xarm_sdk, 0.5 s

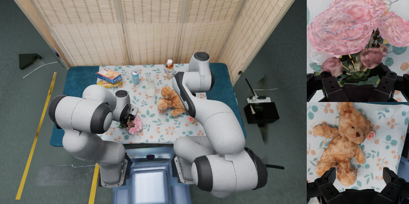R 332 -247 307, 2 0 -100, -100 -2 -2, 85. L 271 165 40, -14 4 -99, -93 33 14, 68. Camera -199 -22 1200, 48 -1 -88, -4 -100 -1
right.set_servo_cartesian([331.7, -247.2, 306.8, -179.0, 0.0, -89.1])
right.set_gripper_position(850)
left.set_servo_cartesian([271.3, 164.5, 39.6, 171.7, -0.3, -109.2])
left.set_gripper_position(678)

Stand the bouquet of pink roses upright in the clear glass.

left.set_servo_cartesian([269.5, 167.6, 35.7, 171.5, 0.0, -109.0])
left.set_gripper_position(680)
